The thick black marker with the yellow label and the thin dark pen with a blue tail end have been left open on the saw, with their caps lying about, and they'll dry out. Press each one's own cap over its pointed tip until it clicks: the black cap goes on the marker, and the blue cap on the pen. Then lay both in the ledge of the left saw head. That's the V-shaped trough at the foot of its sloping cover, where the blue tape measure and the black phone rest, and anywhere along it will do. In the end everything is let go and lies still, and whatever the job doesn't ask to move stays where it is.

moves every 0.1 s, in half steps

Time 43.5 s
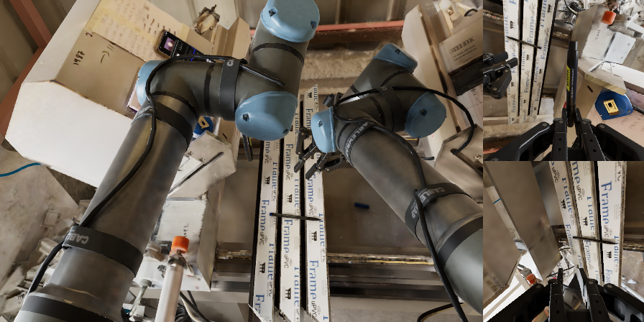C551 R513686385440577478579552468028 L483644396467589532406470485015

R501518496486532490500 L489488530495508507490
R499518494486532490500 L487490531497506505490
R499518494487532492500 L487492531496504503490
R499518494485530492500 L487494531496504503490
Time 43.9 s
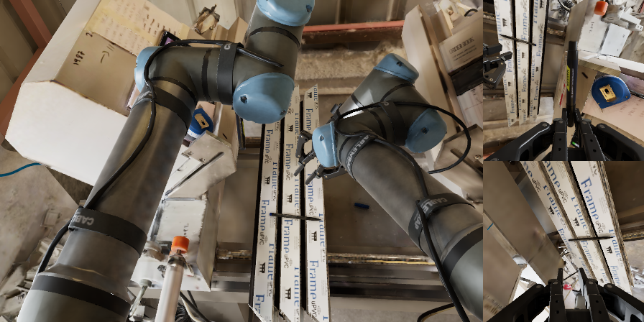C551 R513689385441579483573544448028 L481642401465589531406467490015

R499518494485532492500 L491494532
R499518496487532492500 L491494532
R499518494487532494500 L489494532498502502490
R501518494487530496500 L489496530
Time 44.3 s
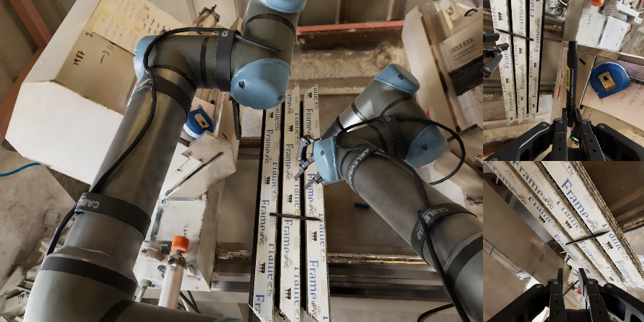C551 R513693384441580488562535430028 L480641407465588531406466491015

R499518494487530496500 L489494530498504502490
R499518494487528496500 L489494530
R499518494487528496500 L489494532498504502490
R501520494488528498500 L489496532
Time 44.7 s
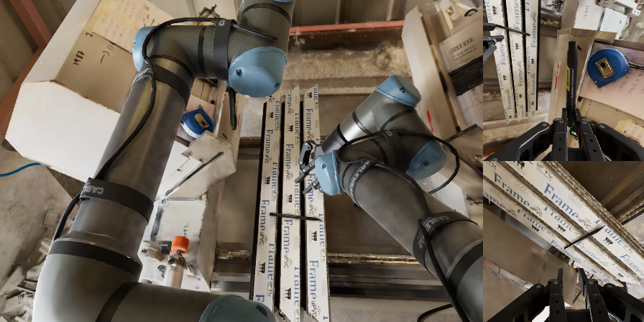C551 R513697383441580492549528417028 L478640413465588531407465494015

R499520494488530498500 L489494532496502503490
R499518492488530498500 L489494530
R499518492488528498500 L489494532496502503490
R499518492489526498500 L487496531
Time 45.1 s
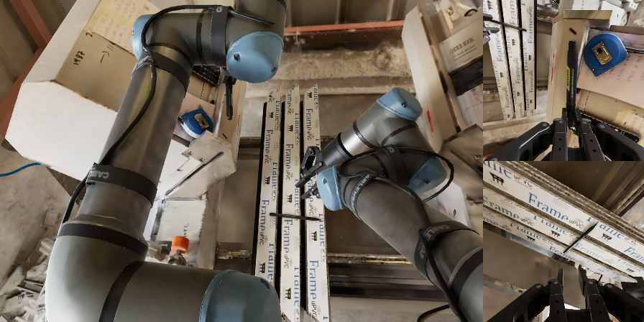C551 R513700382441581497533520408028 L476638418464588530407464495015

R499520494490526500500 L487498533498504502490
R499518494488526500500 L487500531
R499518494488526502500 L487502533
R499518494490524502500 L487504531498502502490
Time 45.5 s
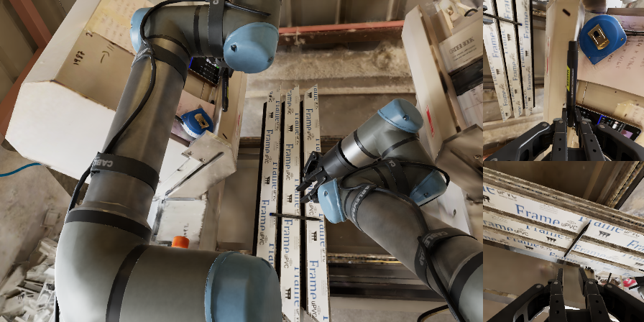C551 R513703382440580501516513402028 L474638424464588530407463497015

R499520492490524502500 L485508531
R499520492490524500500 L485508529
R499518492490522502500 L485512529
R499516494492518501500 L486514525498502500490
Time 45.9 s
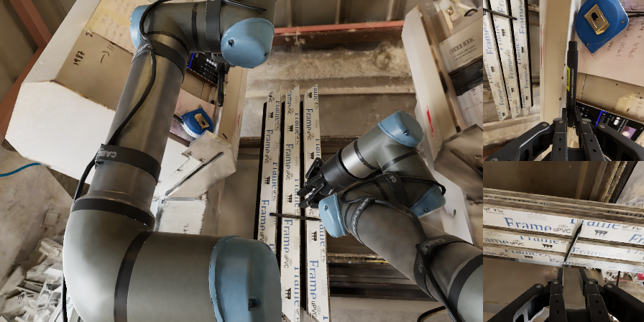C551 R512707381440580505503508400028 L472639428463588530408462498015

R499514496492516503500 L487516522
R499514496492516501500 L487512520
R499514494492514501500 L489512520
R499508494496508501500 L492508513
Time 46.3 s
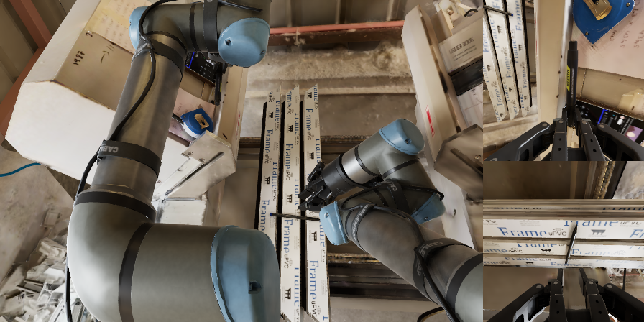C551 R512709380440579507493503400028 L470641432463588530408462500015

R499508496498506500500 L493510509
R499508496498506500500 L491510510
R499508496496508501500 L489514510
R499508496496506501500 L491514510
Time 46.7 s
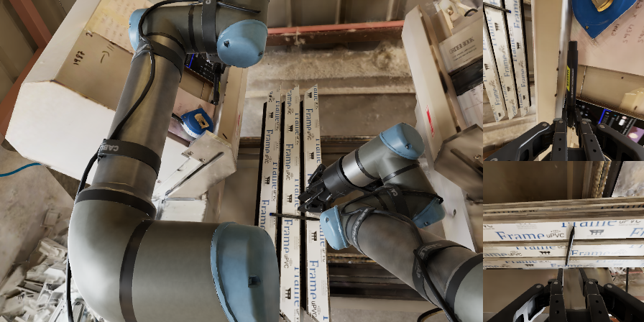C551 R512710380439579509488501401028 L469643434463588530408462500015

R500506498496506501500 L493514507
R500506498 L493512509
R499506496498506500500 L493510507
R499506496 L493510507
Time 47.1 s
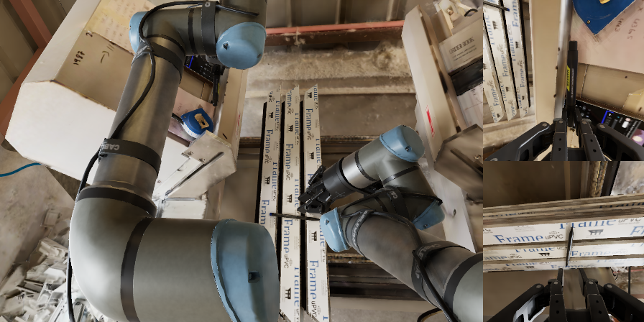C551 R512711380439579509485500401028 L468645435463588530408462500015

R499506496498504500500 L495508507
R500504498498502500500 L495510505
R500504498498504500500 L495510505
R500504498 L495508505
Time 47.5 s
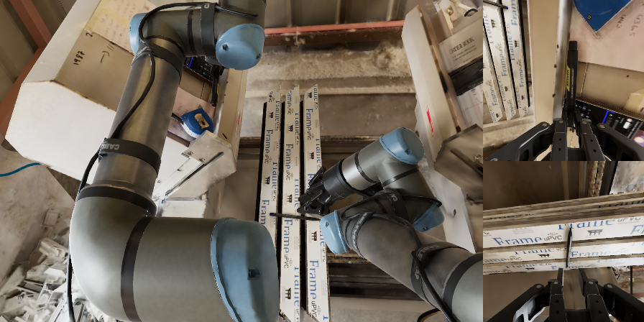C551 R512711380439579510482499402028 L468646436463588530408462500015

R500504498 L497506505
L496506503
R500502498498502500500 L496506503
R500502498 L494506503
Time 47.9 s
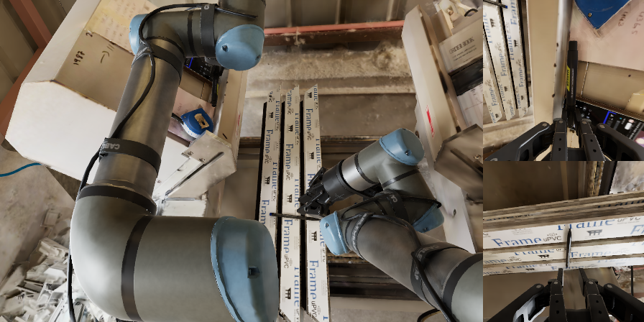C551 R512712379439579510482498402028 L467646436463588530408462500015

R500502498 L495506505
L495508505
R500502498498502500500 L497508505
L496506503
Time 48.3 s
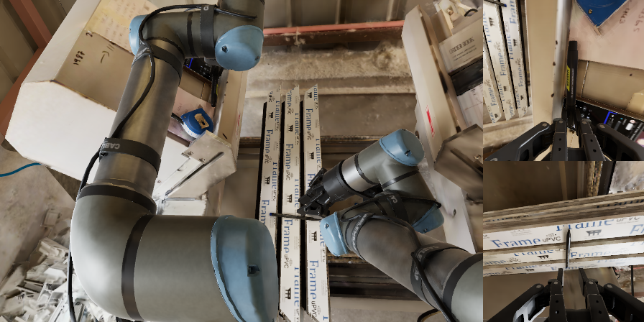C551 R512712379439579510481498402028 L467647437463588530408462500015

R500502500 L494508503
L494510503
R500502500 L496508503
L498506502500500500514
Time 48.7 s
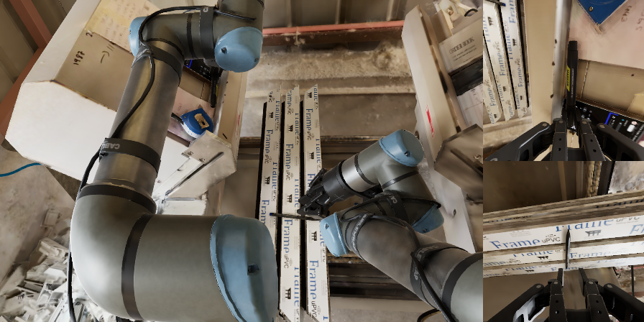C551 R512712379439579510481497402028 L467648437463588530408462499015

L498504502500500500505
L498504502500500500505
hold
hold
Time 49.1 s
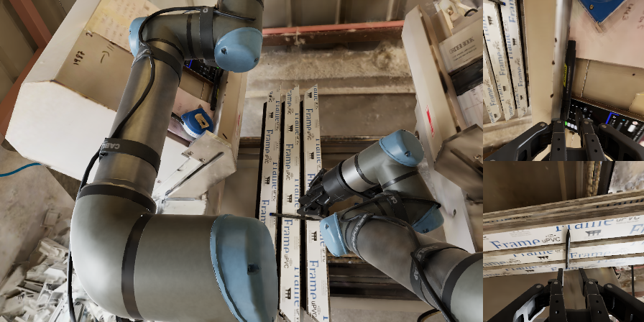C551 R512712379439579510481497402028 L467648437464588530408462499020

hold
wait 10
R500512500500502502500 L503492495
R498522502 L507482493
R498528502501502504500 L511474490
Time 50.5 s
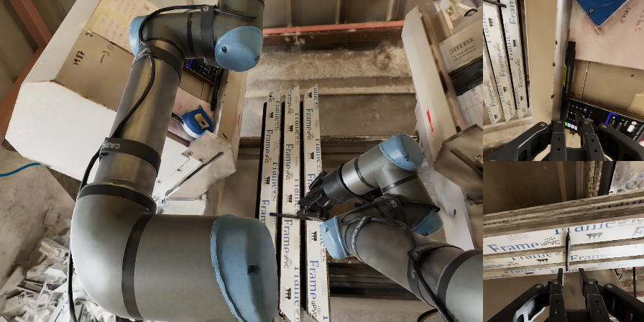C551 R511715379439578510480497402028 L467647436463588529408462500020

R498524502 L513470492
R498522502501500504500 L513474492
R498518502 L513476494
R498516502 L513478494
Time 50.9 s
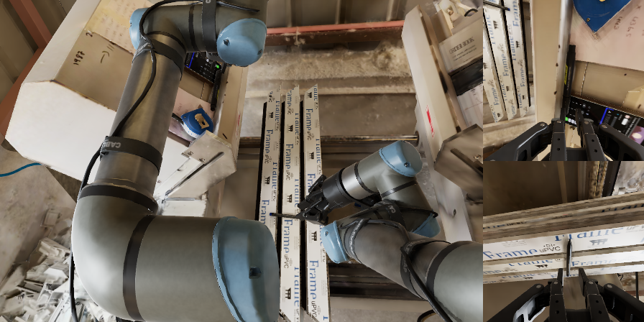C551 R511719379437577511480497402028 L469643435463588529408462500020

R498514502500500502500 L513480494
R498514502 L511484494
R500512500501500504500 L512482496
R500510500 L512484496
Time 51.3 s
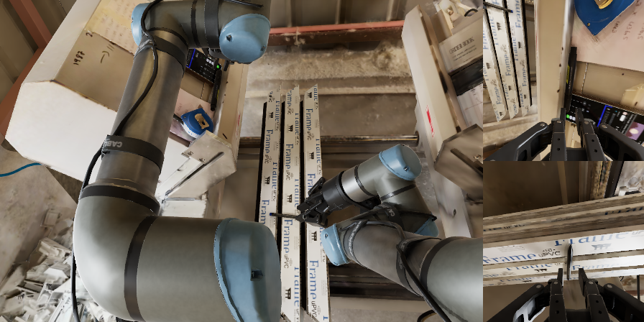C551 R511721380436576511480497402028 L471641434463588529408462500020

R500508502 L512484496
R500508502 L510490496
R500508502 L508488497
R500506502 L508490497
